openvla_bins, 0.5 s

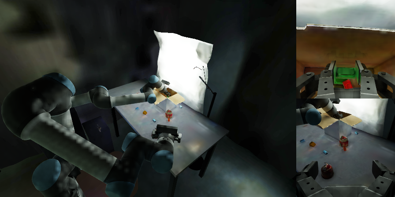R 104 176 771, 19 -17 97, 98 11 -17, 85. L 202 -28 1401, 56 48 68, 59 35 -73, 30. Camera 873, 0 -82 -57

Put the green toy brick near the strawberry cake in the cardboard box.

128 128 128 128 128 128 255 121 144 133 119 122 141 0
